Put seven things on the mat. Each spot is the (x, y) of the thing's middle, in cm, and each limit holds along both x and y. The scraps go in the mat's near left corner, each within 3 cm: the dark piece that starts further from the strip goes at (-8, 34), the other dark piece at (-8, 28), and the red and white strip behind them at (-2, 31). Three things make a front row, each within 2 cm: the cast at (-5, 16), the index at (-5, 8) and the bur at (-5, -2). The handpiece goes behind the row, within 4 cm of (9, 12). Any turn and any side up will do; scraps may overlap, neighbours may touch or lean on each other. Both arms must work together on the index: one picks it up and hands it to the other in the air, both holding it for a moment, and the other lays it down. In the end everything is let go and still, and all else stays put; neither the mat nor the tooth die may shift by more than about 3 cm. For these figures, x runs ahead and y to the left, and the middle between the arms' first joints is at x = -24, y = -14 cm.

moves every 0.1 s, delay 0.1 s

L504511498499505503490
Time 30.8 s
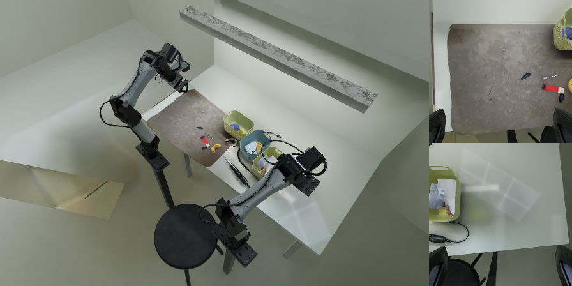C555 R586722364533587537572502430098 L463726498534589531565501424098

L509522497499511505490
L515539495498520509484
L520549493497526512489
L524560491496533516484
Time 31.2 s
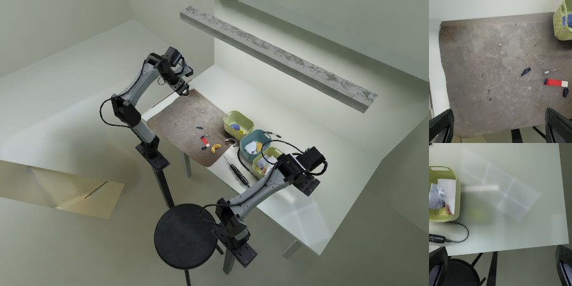C555 R586722364533587537572502430098 L466737497531592523553503416079

L526567490496537517489
L526570489497540518484
L525570489497541518489
L524567490497540518484
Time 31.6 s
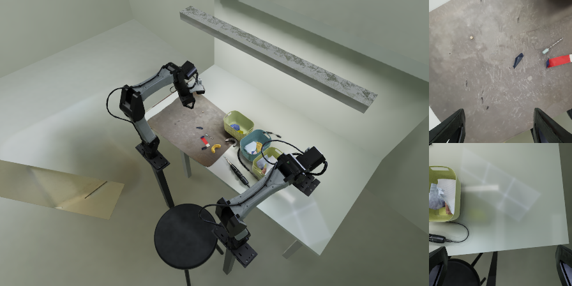C555 R586722364533587537572502430098 L477760493519598507517504401058

L522565490497539517489
L518554492498533514485
L514543493498528511489
L510530496499521508495
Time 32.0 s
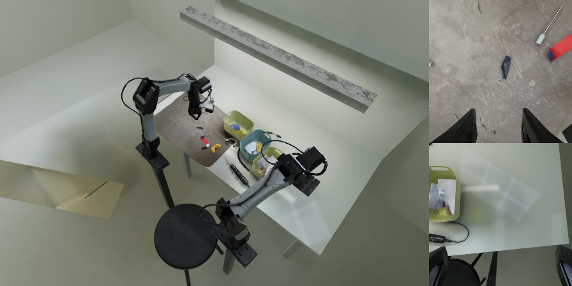C555 R586722364533587537572502430098 L484779490504600499485499401040

L508523497499517506500
L505513498500511503500
L504506499501507501500
L503502500501504500500
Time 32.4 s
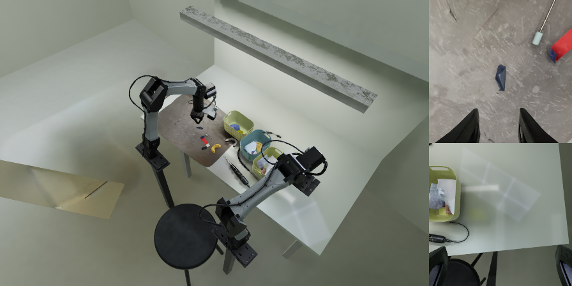C555 R586722364533587537572502430098 L486786489497600497470496405037

L503502499
L503502499
L503502499
L502502499
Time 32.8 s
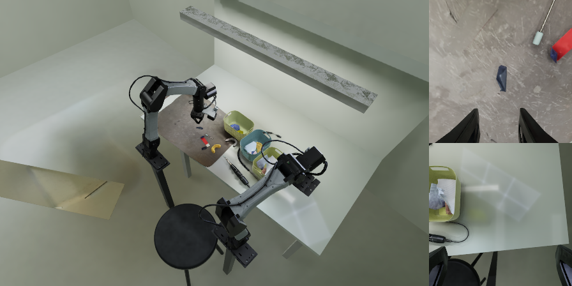C555 R586722364533587537572502430098 L486786489497600497468497405037

L501502499
hold
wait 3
L499514498
L498528496
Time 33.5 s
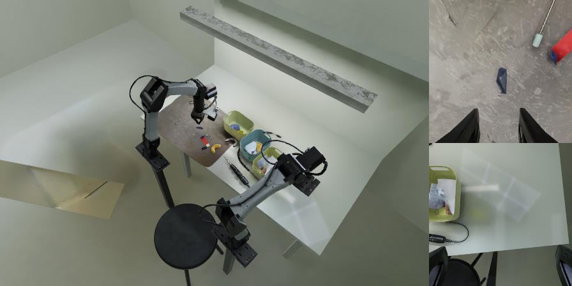C555 R586722364533587537572502430098 L487787489498600498467497406037

L496535493
L495535493
L496526496
L497519498
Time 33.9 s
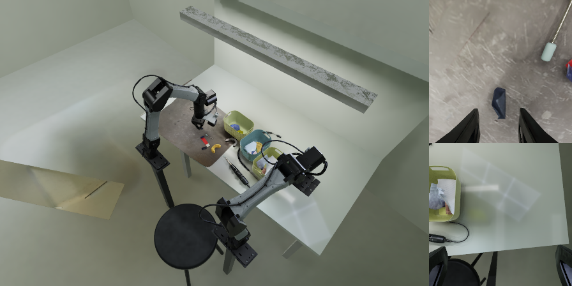C555 R586722364533587537572502430098 L486798487498600498466497406037

L498513499
L499510499
L498507499
L498507499
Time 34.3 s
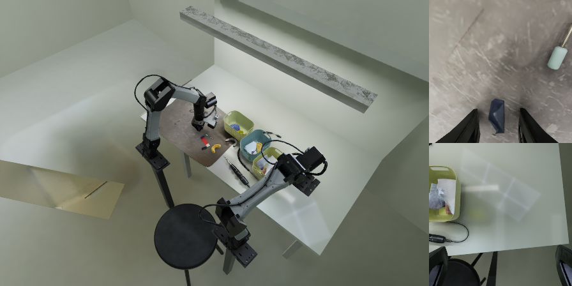C555 R586722364533587537572502430098 L486801487498600498466498406037

L497507498
L497507498
L497507498499499501495
L497507498499499501495
L497507498499499501494
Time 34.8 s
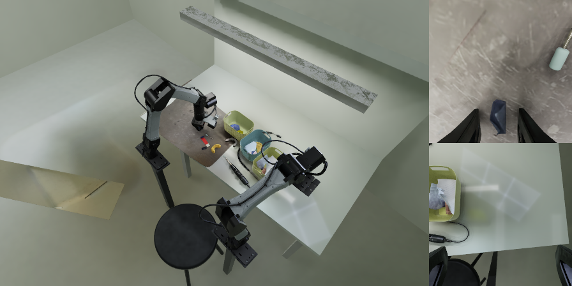C555 R586722364533587537572502430098 L487801487498600499466498406034

L496507498499498501494
L496507498499498501494
L496507498499498501494
L496507498499499502494
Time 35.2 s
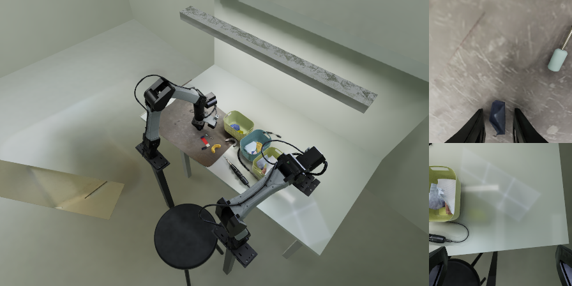C555 R586722364533587537572502430098 L487801487499600498466498406027

L496507498499499502494
L496507498499498502494
L496507499499498502494
L496507499499498502494
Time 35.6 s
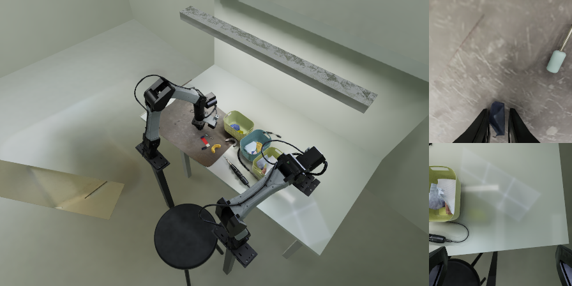C555 R586722364533587537572502430098 L487801487499600498466498406019

L496507499499498502494
L496507499499498502495
L495507499499498502495
L495507499499498502495
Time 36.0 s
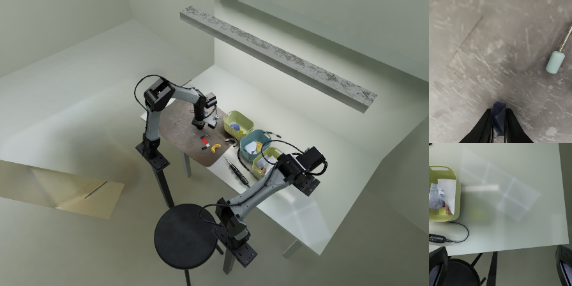C555 R586722364533587537572502430098 L487801487499600498466498406013

L499492502499498502495
L503477505499498502507
L493463507500497501500
L487454511502496497500
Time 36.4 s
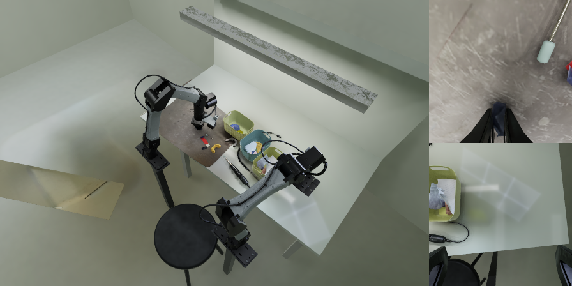C555 R586722364533587537572502430098 L485799486494600496466494406013

L463458513503494495500
L448462518505494493500
L434476516504494495500
L430488512502496498500
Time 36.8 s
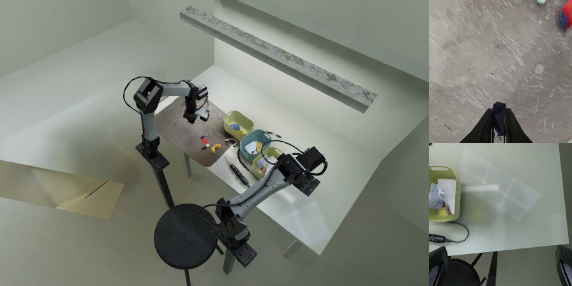C555 R586722364533587537572502430098 L472789490497600497473497404013

L431493512501498499500
L431493512501499499500
L431495512502500498500
L431497511502500498500
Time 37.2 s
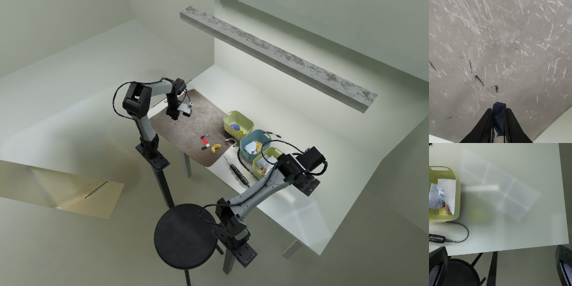C555 R586722364533587537572502430098 L448788496498600497482497402013

L440506509502501498500
L450513508502502498500
L468518504501504498500
L482521501500504499500
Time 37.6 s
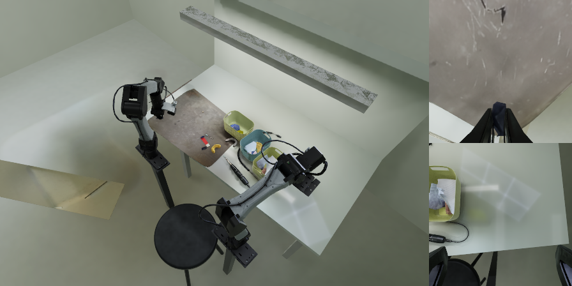C555 R586722364533587537572502430098 L427792501499600499487499401013

L493521498499503499500
L497517497
L498511497
L498508498
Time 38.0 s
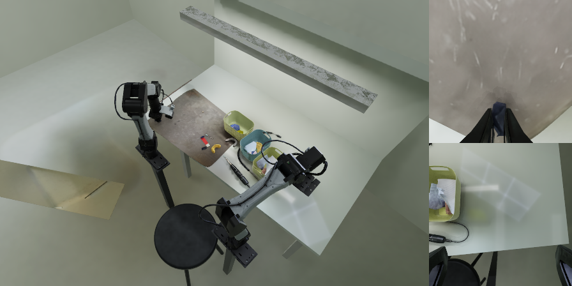C555 R586722364533587537572502430098 L425799500499600498483498402013

L498504499
L498502499
L498500499
hold
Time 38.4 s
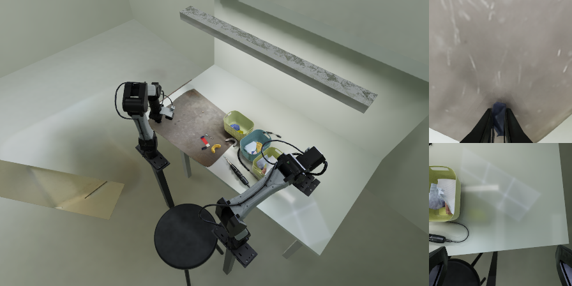C555 R586722364533587537572502430098 L425800500499600498483498402013

hold
hold
hold
hold
hold
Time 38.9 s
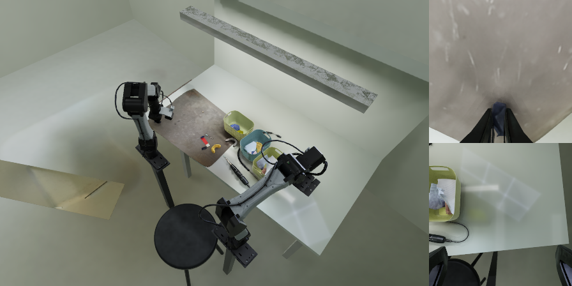C555 R586722364533587537572502430098 L425800500499600498484498401013

hold
hold
L501499500500500499518
L501499500500500499518
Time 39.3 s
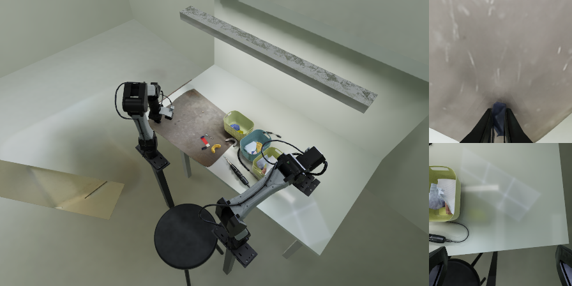C555 R586722364533587537572502430098 L425800500499600498484498401016

L501499500500500499510
hold
L501484505
L501469509
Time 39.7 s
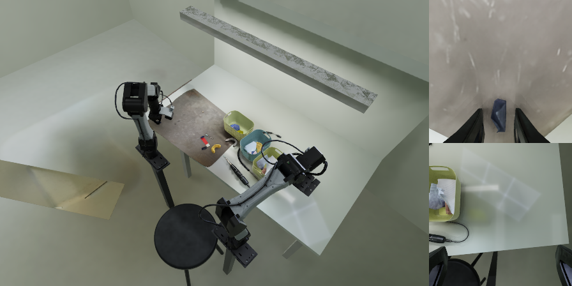C555 R586722364533587537572502430098 L425800499500600497484497401030

L513460504503498500500
L526458498507495500500
L544469478506491501500
L555479469505486501500
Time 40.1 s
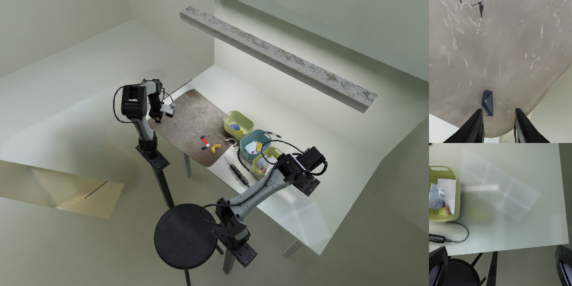C555 R586722364533587537572502430098 L430790495500600495483495402030

L559490461503481501500
L557497456500477501500
L557499457500475501500
L557499457500474502500
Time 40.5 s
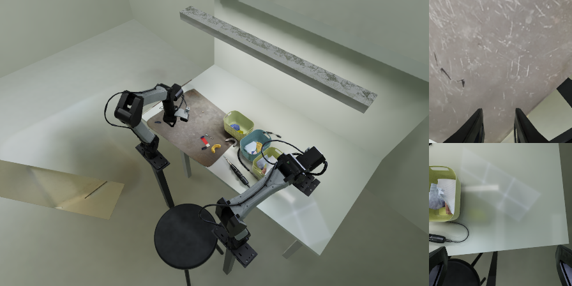C555 R586722364533587537572502430098 L451787482500600498488498401030

L557499458500473502506
L559499460501472502506
L562496466502473500505
L562495468503474499500
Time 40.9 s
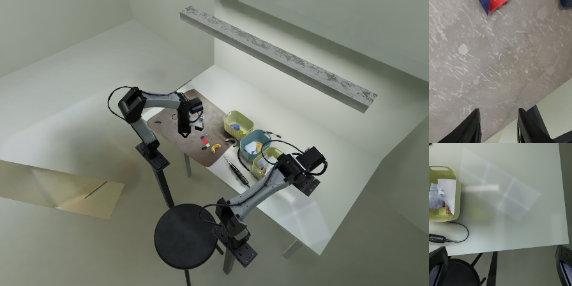C555 R586722364533587537572502430098 L468788465497600495503495400035

L554495475503477498500
L546495479503480498500
L536495486503484498500
L531495489502488497500
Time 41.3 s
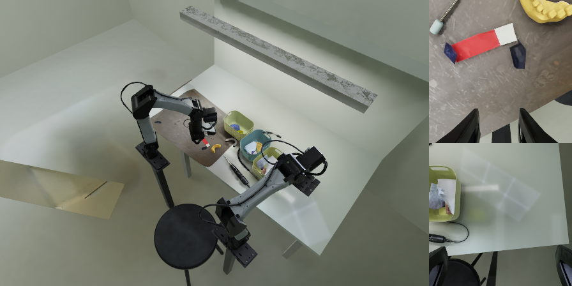C555 R586722364533587537572502430098 L483788456496600496520497402037

L521496495502491497500
L515496498502494498500
L513496500502497498500
L512495500502498498500
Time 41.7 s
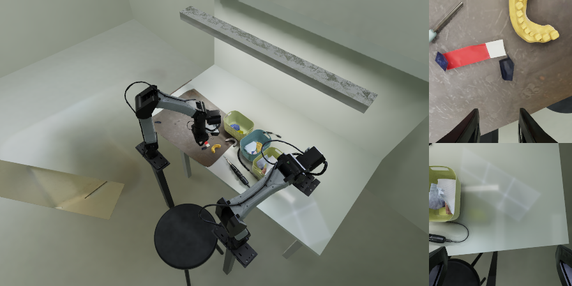C555 R586722364533587537572502430098 L486788454496600496527497404037

L511495500502499498500
L511495500502499498500
L508497501
L504499502
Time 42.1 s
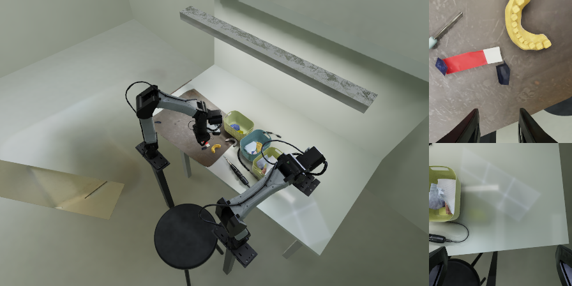C555 R586722364533587537572502430098 L488787453498600496528497404037

L501500502
hold
hold
L499513499501498500500
L498526496501496500500
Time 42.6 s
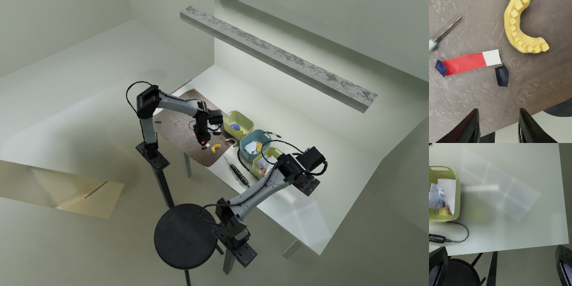C555 R586722364533587537572502430098 L489787453499600497529497404037

L493536495501495502500
L484540495500494505500
L485533498500496505500
L486526499500497504500
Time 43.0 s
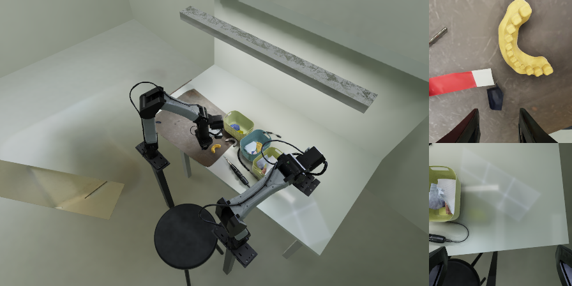C555 R586722364533587537572502430098 L491796452502600497533497406037

L487521500500499504500
L487518500500499504500
L487513500500500504500
L488510500500500504500
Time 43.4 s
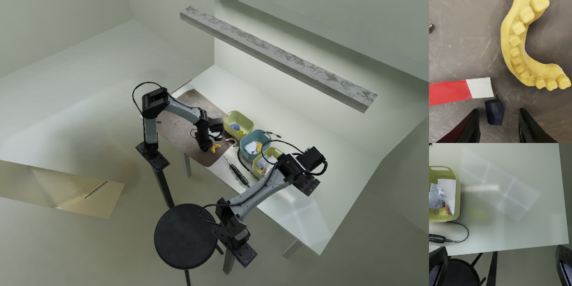C555 R586722364533587537572502430098 L491801452502600497534497406037

L488508500500500503500
L488508500500500503500
L488508500500500503495
L489507500500500503495
L489507499500500503494
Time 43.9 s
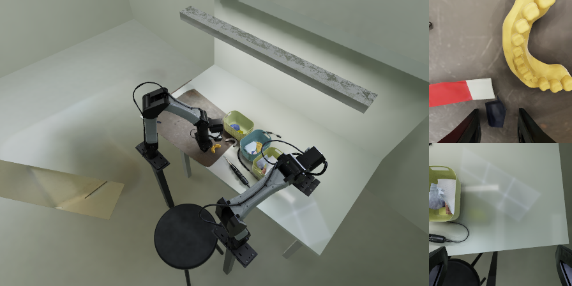C555 R586722364533587537572502430098 L491801452501600498534497406034

L490507499499500503494
L490507498499500503494
L490507498499500503494
L490507498499500503494
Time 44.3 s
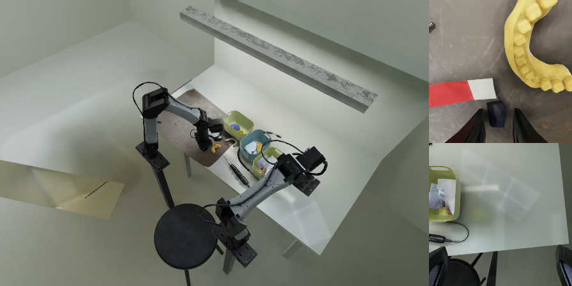C555 R586722364533587537572502430098 L491801453502600498534498406026

L490507498499500503494
L490507498499500503494
L489507498499500503494
L489507498499500503494
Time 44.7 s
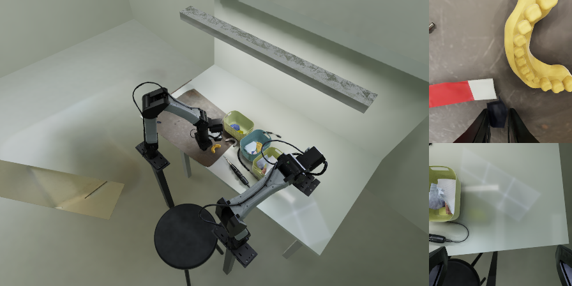C555 R586722364533587537572502430098 L491801453502600498534498406017

L489507498499500503494
L489507498499500503494
L489507498499500504495
L489507498499500504495
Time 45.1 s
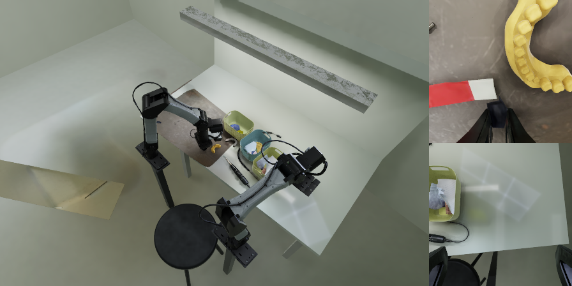C555 R586722364533587537572502430098 L491801453502600499534498406016

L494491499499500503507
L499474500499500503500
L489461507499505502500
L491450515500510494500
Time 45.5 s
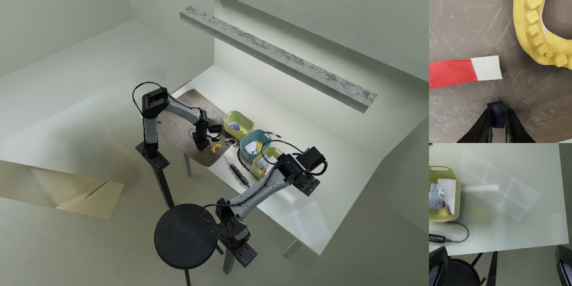C555 R586722364533587537572502430098 L486799452493600497534500406016

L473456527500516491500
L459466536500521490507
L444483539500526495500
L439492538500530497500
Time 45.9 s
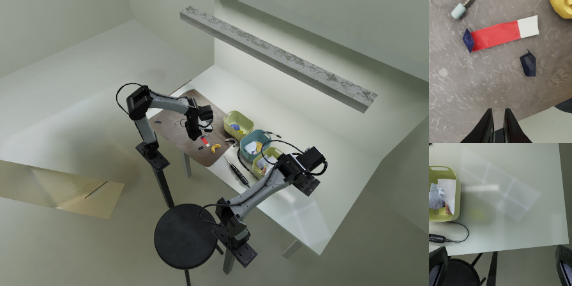C555 R586722364533587537572502430098 L472787463499600498523498403011

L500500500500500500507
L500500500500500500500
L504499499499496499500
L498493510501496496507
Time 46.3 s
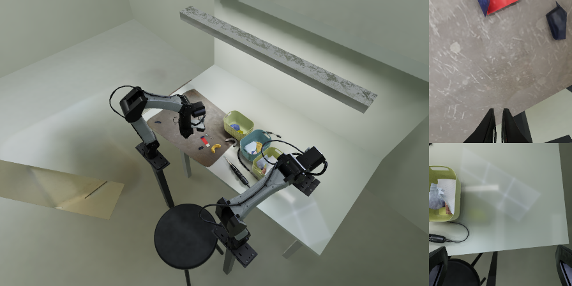C555 R586722364533587537572502430098 L466789466495600496519497402009

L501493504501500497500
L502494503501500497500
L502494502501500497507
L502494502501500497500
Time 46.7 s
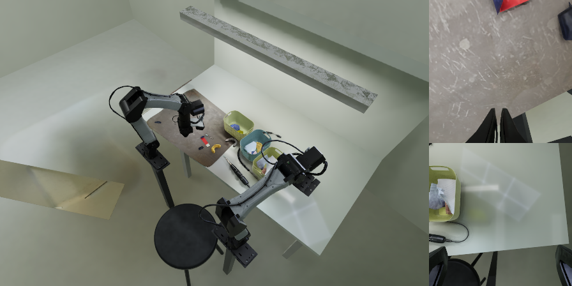C555 R586722364533587537572502430098 L466789466496600496519497402006

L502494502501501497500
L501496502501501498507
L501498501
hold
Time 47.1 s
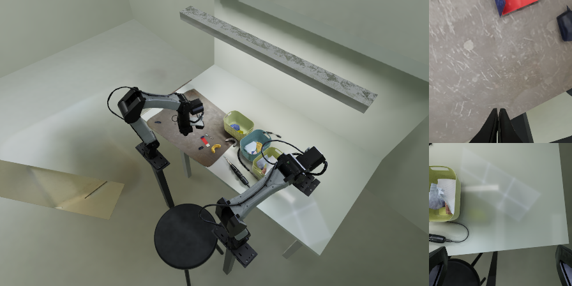C555 R586722364533587537572502430098 L467788467498600497518498402002

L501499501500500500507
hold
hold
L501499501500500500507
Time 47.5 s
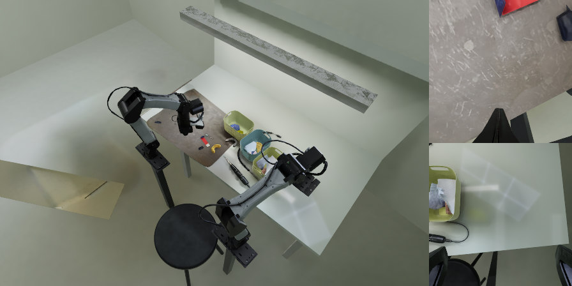C555 R586722364533587537572502430098 L467788467498600497518498402000

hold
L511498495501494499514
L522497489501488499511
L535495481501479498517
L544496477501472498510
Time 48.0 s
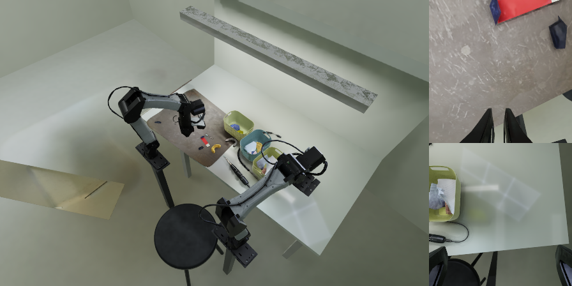C555 R586722364533587537572502430098 L471787464499600498524498403017

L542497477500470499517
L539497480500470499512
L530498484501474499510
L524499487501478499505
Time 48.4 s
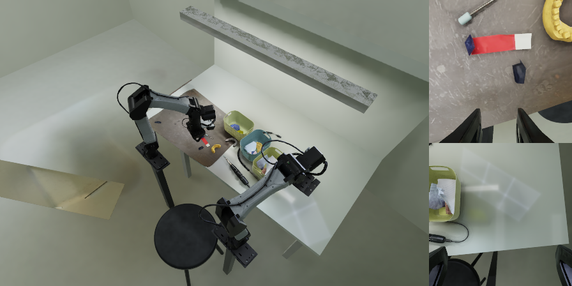C555 R586722364533587537572502430098 L482785458501600498544498410034

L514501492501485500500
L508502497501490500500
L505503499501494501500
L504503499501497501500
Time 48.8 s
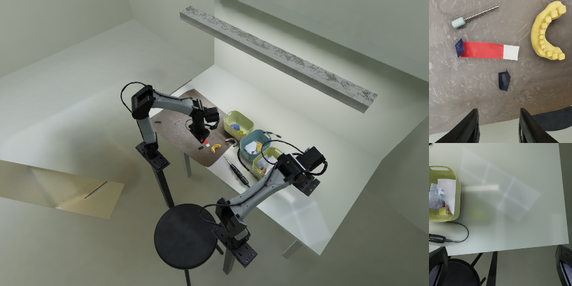C555 R586722364533587537572502430098 L485785455502600499556498417038

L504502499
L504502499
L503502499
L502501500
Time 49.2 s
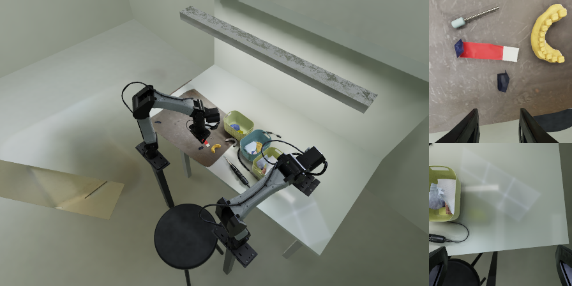C555 R586722364533587537572502430098 L486785455501600499558498418038

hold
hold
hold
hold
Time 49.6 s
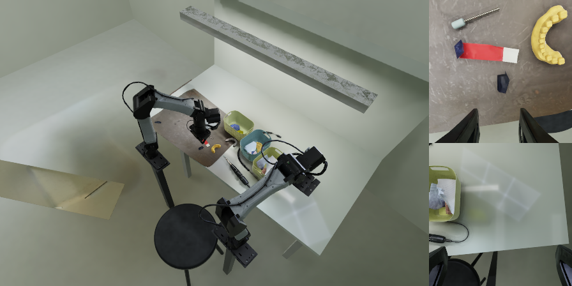C555 R586722364533587537572502430098 L486785455501600500558499419038

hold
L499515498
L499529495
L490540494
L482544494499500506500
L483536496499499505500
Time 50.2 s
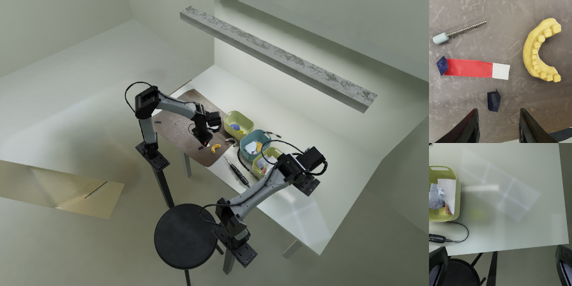C555 R586722364533587537572502430098 L490792455506600501557497418038

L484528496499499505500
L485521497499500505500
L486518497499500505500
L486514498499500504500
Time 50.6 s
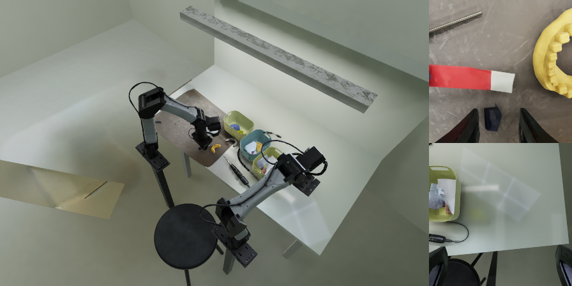C555 R586722364533587537572502430098 L489799454505600500558497418038

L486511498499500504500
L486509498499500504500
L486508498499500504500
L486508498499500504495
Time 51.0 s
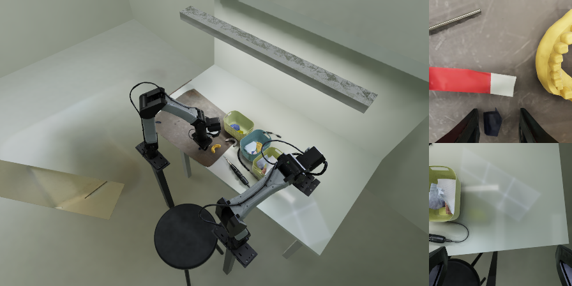C555 R586722364533587537572502430098 L489800454505600500558497418038

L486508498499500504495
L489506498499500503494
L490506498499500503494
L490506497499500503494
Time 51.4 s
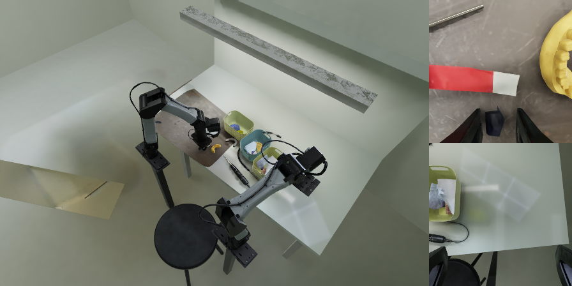C555 R586722364533587537572502430098 L488801454505600501558498418030

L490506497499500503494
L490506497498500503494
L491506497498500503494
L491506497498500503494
